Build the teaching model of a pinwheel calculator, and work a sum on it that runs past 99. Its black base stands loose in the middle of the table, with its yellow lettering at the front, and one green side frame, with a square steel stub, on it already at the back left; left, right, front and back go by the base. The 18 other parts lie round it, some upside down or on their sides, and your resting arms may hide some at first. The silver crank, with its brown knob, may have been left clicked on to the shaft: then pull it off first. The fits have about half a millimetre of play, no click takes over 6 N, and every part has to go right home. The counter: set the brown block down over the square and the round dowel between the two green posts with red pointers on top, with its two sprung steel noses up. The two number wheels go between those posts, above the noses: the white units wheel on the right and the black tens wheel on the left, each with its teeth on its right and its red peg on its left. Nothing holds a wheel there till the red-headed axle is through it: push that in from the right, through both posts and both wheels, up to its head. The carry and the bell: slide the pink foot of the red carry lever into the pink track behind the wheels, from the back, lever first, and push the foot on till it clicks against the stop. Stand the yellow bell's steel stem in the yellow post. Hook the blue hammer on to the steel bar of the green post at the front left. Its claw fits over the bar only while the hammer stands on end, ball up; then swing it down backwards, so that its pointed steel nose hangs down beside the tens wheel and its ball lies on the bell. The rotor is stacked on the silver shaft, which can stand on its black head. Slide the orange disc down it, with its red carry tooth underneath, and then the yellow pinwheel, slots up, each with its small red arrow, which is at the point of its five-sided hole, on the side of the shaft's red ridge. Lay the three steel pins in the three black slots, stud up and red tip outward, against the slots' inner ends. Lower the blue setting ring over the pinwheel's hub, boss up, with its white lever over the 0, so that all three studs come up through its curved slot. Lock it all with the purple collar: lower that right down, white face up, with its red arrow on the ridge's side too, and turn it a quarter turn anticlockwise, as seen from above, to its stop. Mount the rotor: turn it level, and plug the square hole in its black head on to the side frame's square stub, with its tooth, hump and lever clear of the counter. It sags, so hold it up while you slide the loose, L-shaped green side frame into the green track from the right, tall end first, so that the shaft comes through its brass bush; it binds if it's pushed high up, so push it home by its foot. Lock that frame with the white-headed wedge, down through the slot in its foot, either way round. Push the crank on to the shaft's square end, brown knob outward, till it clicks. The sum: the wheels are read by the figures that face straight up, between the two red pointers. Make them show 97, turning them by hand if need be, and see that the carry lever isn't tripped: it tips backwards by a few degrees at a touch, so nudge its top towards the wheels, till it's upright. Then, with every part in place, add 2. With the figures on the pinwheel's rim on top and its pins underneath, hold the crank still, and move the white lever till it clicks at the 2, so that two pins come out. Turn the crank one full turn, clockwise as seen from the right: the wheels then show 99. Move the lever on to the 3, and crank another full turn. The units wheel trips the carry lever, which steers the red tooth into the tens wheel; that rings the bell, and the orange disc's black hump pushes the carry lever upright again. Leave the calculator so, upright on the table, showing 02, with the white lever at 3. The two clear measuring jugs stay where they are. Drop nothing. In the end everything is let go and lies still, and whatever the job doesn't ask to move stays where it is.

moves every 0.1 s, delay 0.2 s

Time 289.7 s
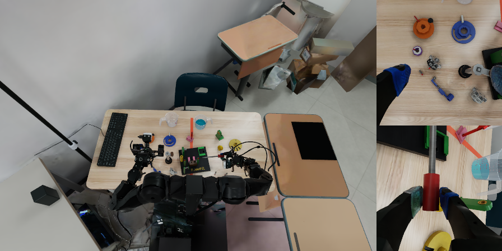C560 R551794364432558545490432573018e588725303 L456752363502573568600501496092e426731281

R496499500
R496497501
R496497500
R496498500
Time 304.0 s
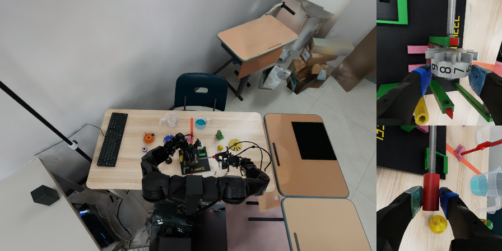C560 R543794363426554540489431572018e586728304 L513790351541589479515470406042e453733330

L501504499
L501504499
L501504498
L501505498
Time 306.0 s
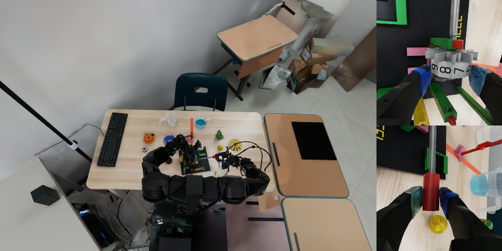C560 R543794363426554540489431572018e586728304 L513793351541589479515471406042e455734330

R497500499
R494500499
R496500499
R496500499
R494500499
R495500499
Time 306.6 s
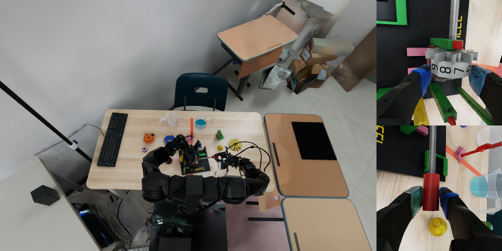C560 R541794363426554540489431572018e586728304 L513793351541589479515471406042e455734330

R493500498
R491499497500498501490
R491498496500497503490
R489498496499497503490
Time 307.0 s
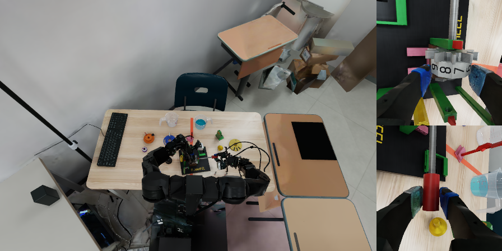C560 R541794363427555541489431572018e586728303 L513793351541589479515471406042e455734330

R486498496499497503490
R486497495500498503490
R484497495500497503490
R500500500500500500490
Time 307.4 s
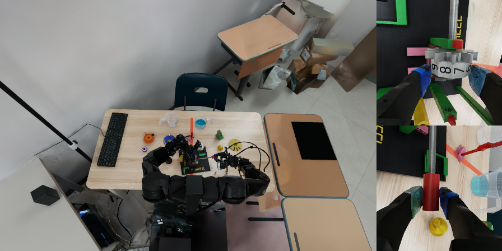C560 R541795363427555541489431572018e586728303 L513793351541589479515471406042e455734330

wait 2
R498500499
R498500499 L501499500
R498500499 L501498499
R498500499
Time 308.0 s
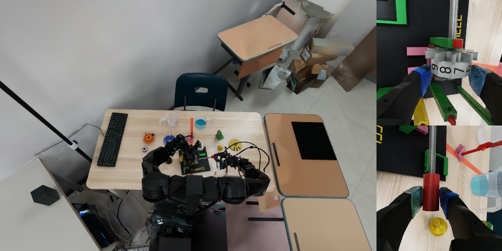C560 R541795363428555542489431572018e586728303 L513793351541589479515471406042e454734330

hold
hold
hold
R497500499
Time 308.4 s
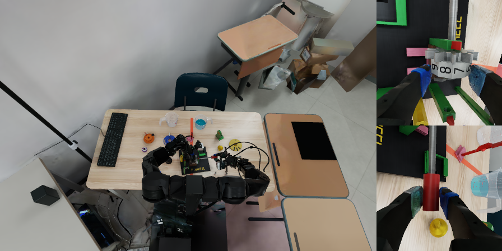C560 R540795363427555542489432572018e586728303 L514793351541589479516471406042e454734330

R494500499
R492500498
R491500498
R492500499
R492500499
R492500499
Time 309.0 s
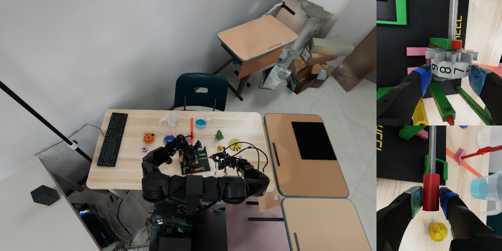C560 R538795363427555542489431572018e586728303 L513793351540589479516471406042e454734330

R491500499
R494500499
R498500499
hold
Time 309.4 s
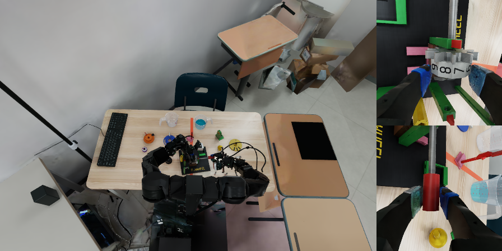C560 R535795362427555541489431572018e585729303 L513793351540589479516471406042e454734330

hold
L500500500500499500514
L500500500500499500512
L500500500500500500510
hold
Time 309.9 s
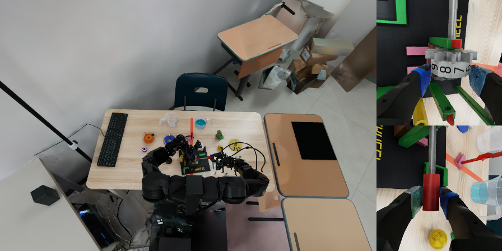C560 R535795362427555541489431572018e585729303 L513792350541589479516471406048e454734330

L498501501
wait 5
L495488503500500500507
L490476506500500500507
L487460510
L487449512
